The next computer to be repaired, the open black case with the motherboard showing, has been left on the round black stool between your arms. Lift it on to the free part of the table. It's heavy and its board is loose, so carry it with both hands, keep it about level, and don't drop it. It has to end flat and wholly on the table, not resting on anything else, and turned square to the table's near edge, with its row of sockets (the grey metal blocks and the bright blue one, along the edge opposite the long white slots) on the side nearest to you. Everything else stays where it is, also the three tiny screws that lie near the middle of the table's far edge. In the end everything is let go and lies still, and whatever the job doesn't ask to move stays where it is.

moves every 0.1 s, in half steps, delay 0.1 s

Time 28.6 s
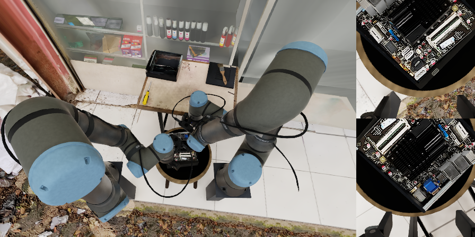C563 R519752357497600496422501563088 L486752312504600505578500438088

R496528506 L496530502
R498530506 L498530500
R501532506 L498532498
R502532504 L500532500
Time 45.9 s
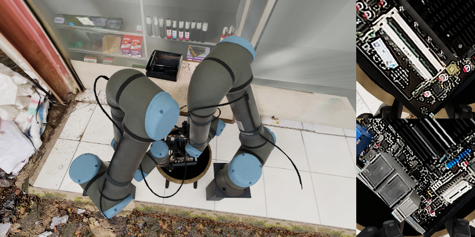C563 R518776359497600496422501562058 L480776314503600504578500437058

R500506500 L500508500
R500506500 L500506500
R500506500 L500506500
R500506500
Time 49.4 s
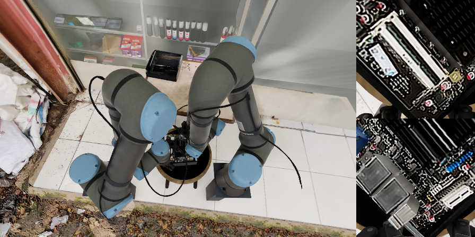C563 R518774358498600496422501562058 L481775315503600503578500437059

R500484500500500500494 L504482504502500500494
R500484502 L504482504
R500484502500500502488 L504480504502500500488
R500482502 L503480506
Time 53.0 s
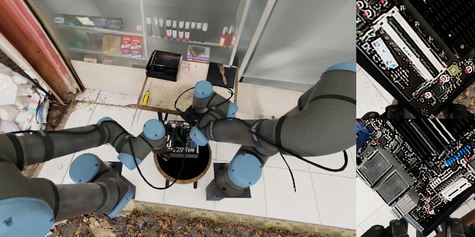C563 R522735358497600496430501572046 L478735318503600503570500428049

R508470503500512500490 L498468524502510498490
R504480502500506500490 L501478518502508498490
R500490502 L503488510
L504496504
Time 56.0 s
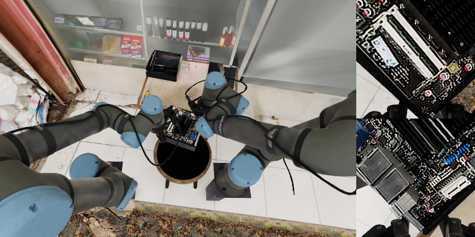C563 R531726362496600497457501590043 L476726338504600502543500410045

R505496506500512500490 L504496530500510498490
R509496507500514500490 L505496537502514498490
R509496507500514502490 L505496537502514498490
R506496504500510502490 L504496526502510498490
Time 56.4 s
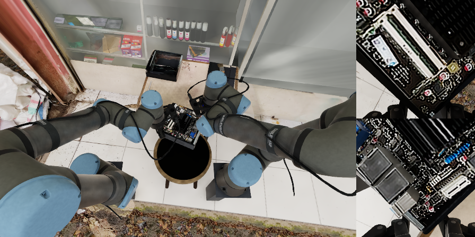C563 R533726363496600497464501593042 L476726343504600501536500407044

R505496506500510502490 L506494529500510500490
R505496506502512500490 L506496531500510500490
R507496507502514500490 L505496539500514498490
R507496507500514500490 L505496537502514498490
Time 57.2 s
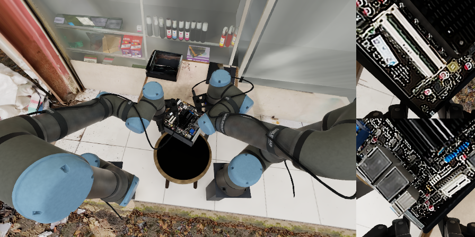C563 R536725364495600498477501597040 L477725352504600501523500403043

R505496506500514500490 L507496537500514498490
R504498504502510500490 L506498527502510498490
R501496506502510502490 L506496529500510498490
R503498506502510502490 L508498529502510498490
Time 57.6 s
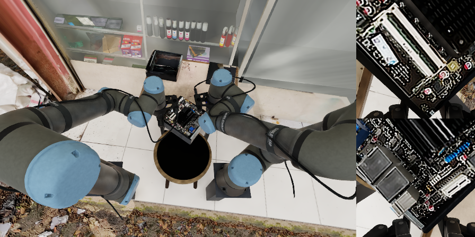C563 R538725365496600498485501599040 L477725357505600500516500401042

R505496506500512502490 L509498535500514500490
R503498506500514502490 L507498535500514500490
R502498504500510502490 L506498527500510500490
R500498506500510500490 L506498527502510498490
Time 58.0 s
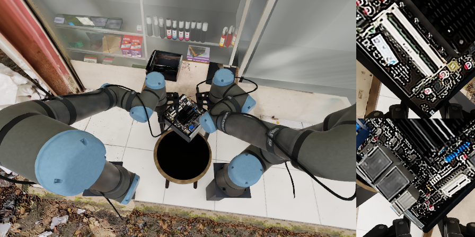C563 R539725366495600499492501600039 L478725363504600500508499400042

R501498506500510500490 L508498527502510498490
R503498506500514500490 L509496537502514498490
R503496506502514502490 L511496535500514498490
R501496506502510502490 L508498527500510498490
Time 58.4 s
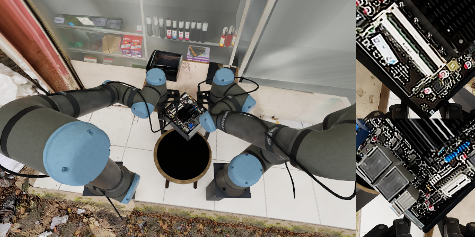C563 R540725366495600499499501600039 L479725368505600500501500400041

R501498506502510502490 L508498525500510498490
R501498506500510500490 L508500527500510498490
R501498506500514500490 L511498535500514500490
R503498506500514500490 L511500533500512500490
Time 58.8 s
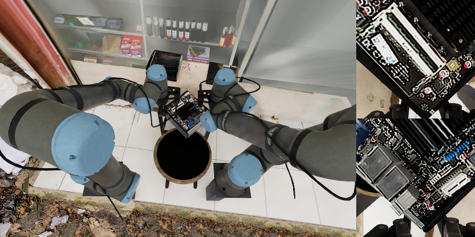C563 R541725367495600499506501600038 L480725372505600499494500400041

R501498506502510502490 L508498525500510500490
R500498506502510502490 L508498523500510498490
R500498506500510502490 L510498527500512498490
R501498506500514500490 L513500533500512498490
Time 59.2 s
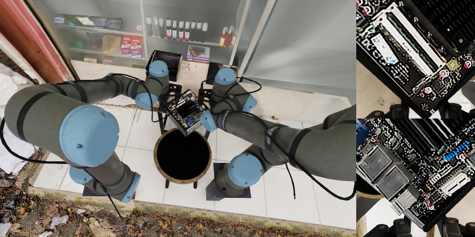C563 R541725368495600500513501599038 L481725377505600499487499401040

R501498506500512500490 L511500533500512498490
R500498506502510500490 L508498525500510498490
R500498506502510502490 L510498525500510498490
R499498508502512502490 L512500527500510500490
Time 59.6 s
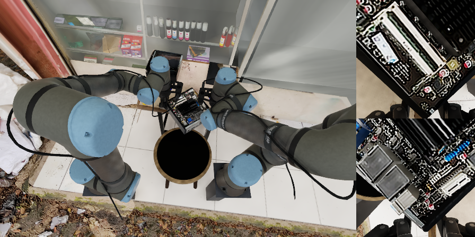C563 R542725368495600500520501598037 L482726382505600499480500402039

R499498508500514502490 L513500531500512500490
R500498506500512500490 L511500531500514500490
R498498506500510502490 L510498523502512498490
R498498506502510500490 L510500523500510498490
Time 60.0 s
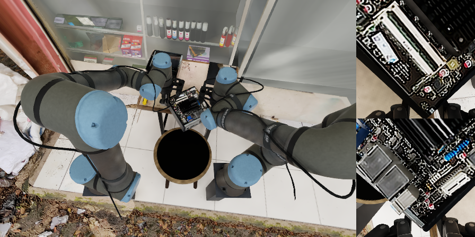C563 R543725369495600500527501596037 L484726388504600498473499404039

R497498508502510502490 L512500525500510498490
R499498508502512500490 L515500531500514500490
R497498508500512502490 L515500531500514500490
R498498506500510500490 L512500523500510500490
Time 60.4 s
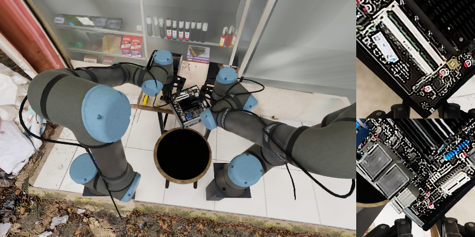C563 R543725370495600501534501594036 L486726392504600498466500406038

R497498508500510502490 L510500523500510498490
R497498508502510502490 L512500523500510498490
R497498510502514502490 L515500531500514498490
R497498510502514500490 L515500531500514500490
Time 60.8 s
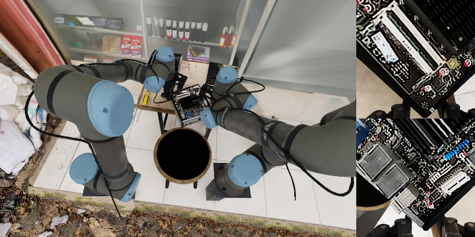C563 R543726370495600501540501592035 L487726397504600498460500408037

R497498508502510500490 L512500521500510500490
R497498508502510500490 L512500521500510500490
R495498508502510500490 L512502523500510500490
R495498510500514500490 L518502530500514498490
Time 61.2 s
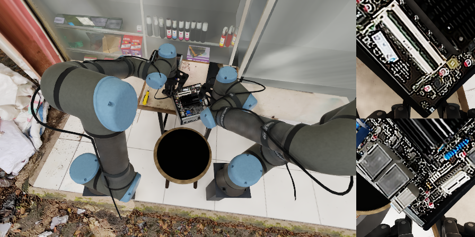C563 R543726371495600502546501589035 L489726402504600498454500411037

R497498510500512500490 L516502529500514498490
R497498510500510502490 L512500521500510498490
R495498510502510502490 L514500521500510500490
R495498510502512502490 L514500523500510500490
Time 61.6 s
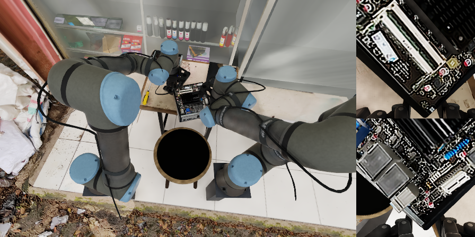C563 R543726372496600501553501585034 L491727406504600497448500415036

R495498512502514500490 L518502530500514500490
R495500512502512500490 L516502527500514500490
R495500510502510500490 L514502519500510500490
R495500508502510502490 L514502519500510500490
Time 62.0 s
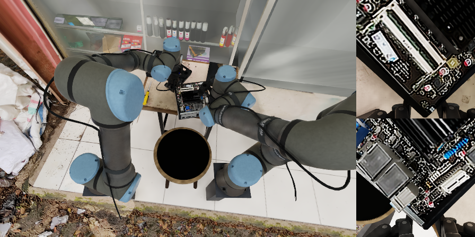C563 R543726373496600502559501581033 L493727411504600497441500419036

R493498509500510502490 L516502521498512498490
R493500511500512502490 L520502528498514498490
R495500512500512500490 L520502528500514498490
R495500510502510500490 L516502519500510500490
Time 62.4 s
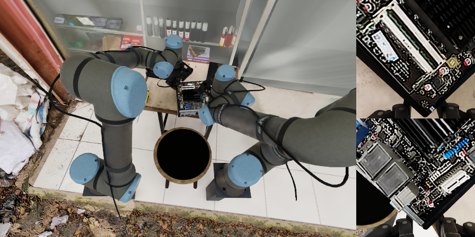C563 R542727374496600502564501577033 L496727416504600497436500423035

R495498510502510500490 L516502519500512500490
R493500511502512500490 L516504521500512500490
R493500513502514500490 L518506526500514500490
R493502513502514500490 L518504526500512500490
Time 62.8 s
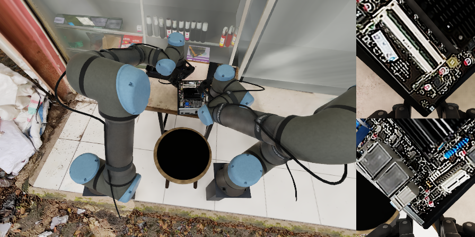C563 R542727375496600502570501572032 L498728420504600497431500428035

R493500511502510502490 L516502519498510500490
R493502509502508502490 L515504517500510500490
R495502510502508502490 L515506515500510500490
R495502510502510500490 L517506517500510498490
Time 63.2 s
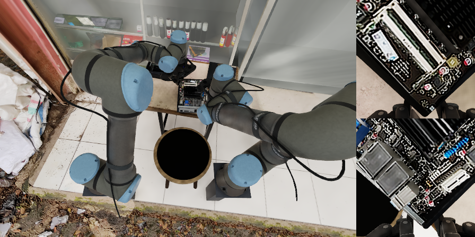C563 R541728377496600503574501567031 L500729424503600496426500433035

R495502510502510500490 L515506515500510498490
R495502510500508500490 L513504515500508498490
R495502510500506500490 L511504513500508500490
R495502510500506500490 L511504513498506500490
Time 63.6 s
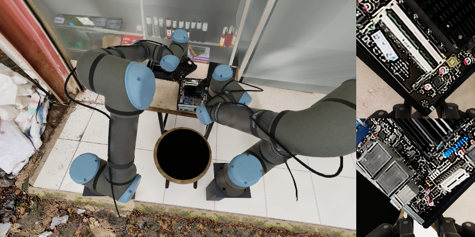C563 R540729378496600503578501563031 L502730427503600496423500437034

R498500506 L508504505
R495502508 L506504504500504500490
R496504506502502502490 L506506502
R495506508 L508508505
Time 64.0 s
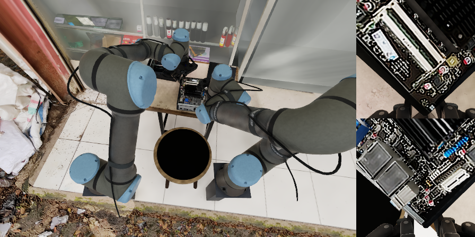C563 R540730378497600503579501561030 L503730429503600496421500439033

R498504506502504502490 L508508505500502500490
R498504506 L508508503
R498504506 L506508502500504500490
R498504506 L506506502
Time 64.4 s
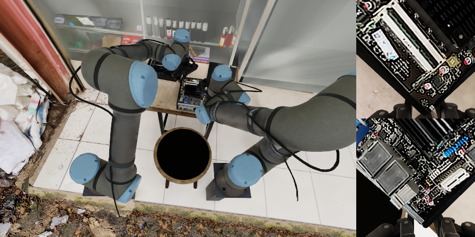C563 R540731378496600503580501560030 L504732430503600496420500440033

R498502506502502500490 L506504502
R498502504 L506504500
R498504504 L506506500498502500490
R498504504 L506506500
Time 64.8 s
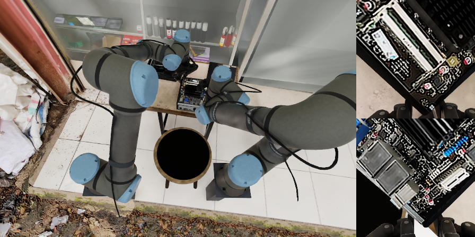C563 R540732379496600503581501559029 L504733431503600496420500440032

R498502504502502500490 L506504500500504498490
R498502504 L504504500
R498502504 L504504500
R498502506 L504502502
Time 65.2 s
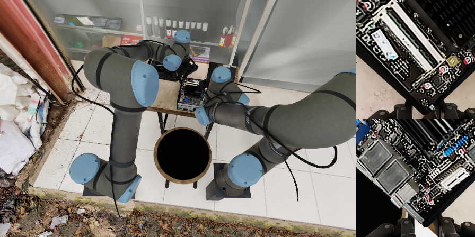C563 R540733379497600503581501558029 L505734431503600496419500442032

R498502506500502500490 L506504500
R498502506 L506504502498502500490
R498502506 L504504500
R498500504 L504502500
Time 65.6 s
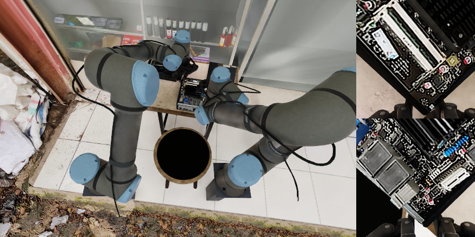C563 R540734379497600503582501558028 L505734432503600496419500442031

R498500504 L504502498
R498498504 L504502498
R498498504 L504500498
R498498504
R498498504
R500498504 L502500498
R500498504 L502500498
R498498504 L502500498
R498498504 L502500498
R498498504 L502500498
R498498504 L502500498
R498498504 L502500498
R498498504 L502500498
R498500504 L502502498
R500502504 L502502498
R500504504 L502504498
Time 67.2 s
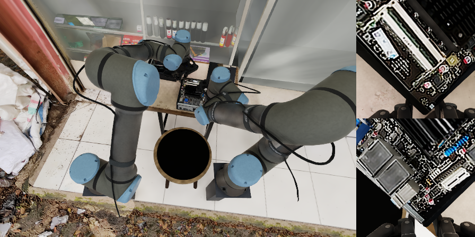C563 R540734379497600503582501558028 L505735432503600495418500442031

R500504504 L502504498
R500502502502502500540 L502502498500502500540
R500500500502502500540 L502502500500502500540
R500500500502502500540 L500500500500502500540
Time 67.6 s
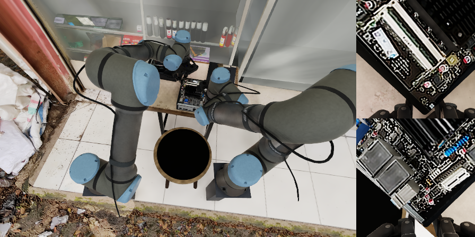C563 R540735379497600503582501557033 L505735432503600495418500443036

R502500498500500500540 L498500502500500500540
R502498498500500500537 L498498502500500500536
R502496498500500500525 L498496504500500500523
R502486498500500500513 L498486504500500500511
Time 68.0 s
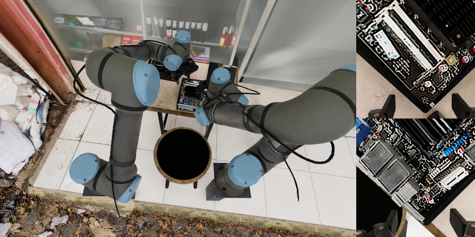C563 R540735379497600504582501557081 L505735432503600495418500443083

R502478496 L498476506
R502468498 L498468504
R502468498 L498464506
R502466500 L498462504
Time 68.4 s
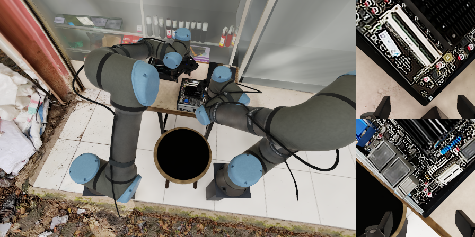C563 R540731378497600504582501557087 L505732432503600495418499443088

R502466498 L498462506
R502466500 L498462504
R502466498 L496462506
R502474500 L498470504
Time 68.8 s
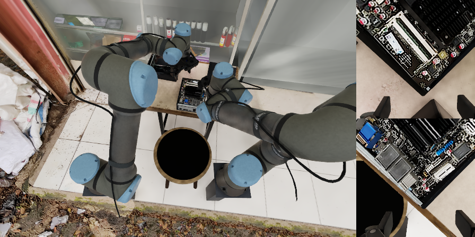C563 R540725378497600504582501557087 L505726433503600495418499443088

R502472498 L498470506
R502472498 L498468504
R502466498 L498460506
R502466498 L498462504
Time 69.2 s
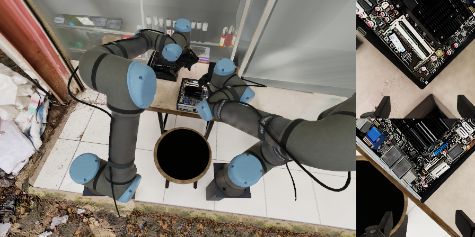C563 R540720378497600504582501557087 L505721433503600495418499443088

R502466498 L498462506
R502466498 L496462504
R502466498 L496462506
R502470500 L498468504
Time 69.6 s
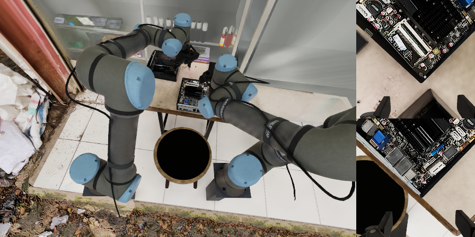C563 R541714377497600504582501557087 L504715434503600495418499443088

R500482500 L500480504
R500494500 L500490502
L498496502
L498496502
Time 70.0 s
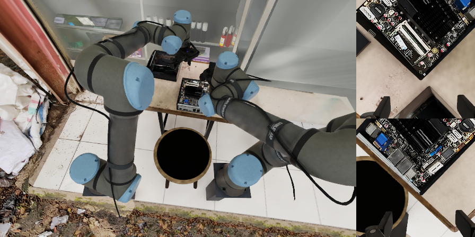C563 R541711377497600504582501557087 L504712434503600495418499443088

hold
hold
hold
hold
